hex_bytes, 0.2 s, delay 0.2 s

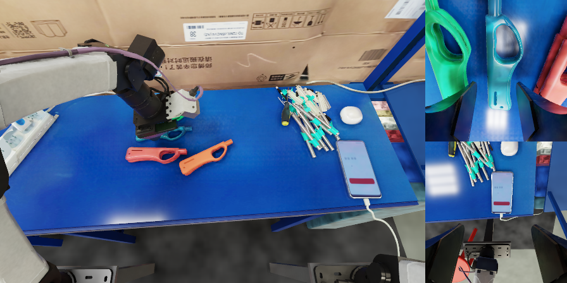R 357 238 221, 1 87 50, 100 -1 0, 87. L -150 529 305, 26 96 6, 11 3 -99, 50. Camera 557, 0 89 45, 100 0 0

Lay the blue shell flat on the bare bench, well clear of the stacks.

8008008008008008000007FE7FE7FF8088028036B5
